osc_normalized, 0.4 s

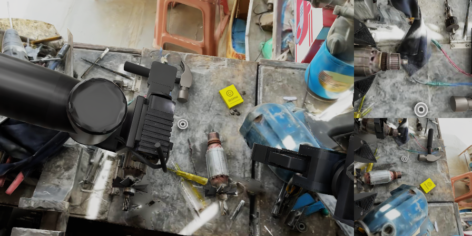R 319 -121 213, 34 35 -87, 8 -94 -34, 51. L 324 132 59, 8 24 -97, 0 -97 -24, 52. Camera 155 12 725, 36 7 -93, 18 -98 0

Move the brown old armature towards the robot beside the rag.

[0.000, 0.000, 0.000, 0.000, 0.000, 0.000, -0.02, -0.126, 0.058, -0.061, 0.012, -0.003, -0.046, 0.79]
